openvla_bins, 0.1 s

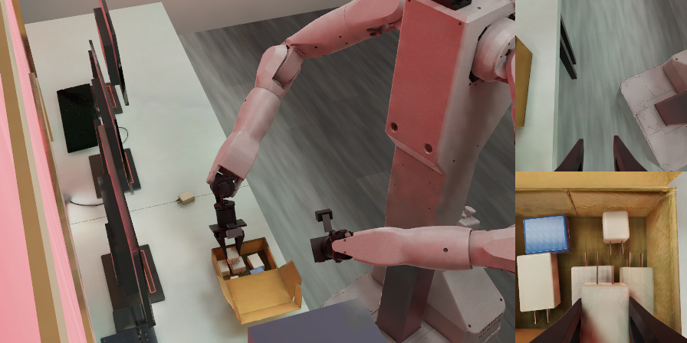R -77 244 2009, 14 97 21, -96 19 -22, 35. L 184 220 1920, -16 15 97, 97 -17 19, 23. Base. Head -44 60. Camera 1548, 0 -76 -65

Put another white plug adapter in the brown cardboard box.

128 129 129 128 128 128 89 128 128 128 128 128 128 69 128 128 128 128 128
